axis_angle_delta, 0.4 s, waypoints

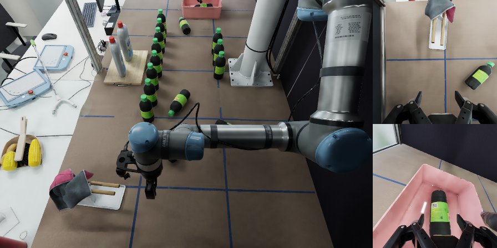R 306 -775 80, -65 13 -75, -17 94 31, 88. L 505 852 214, 2 2 -100, -2 -100 -2, 88. Camera 381 1143 993, 2 -58 -81, -100 -2 0

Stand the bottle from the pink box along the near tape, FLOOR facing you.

right position: -0.7 1.5 -4.8; rotation: 0.05 0.34 0.94 0.3; gripper: 8.8
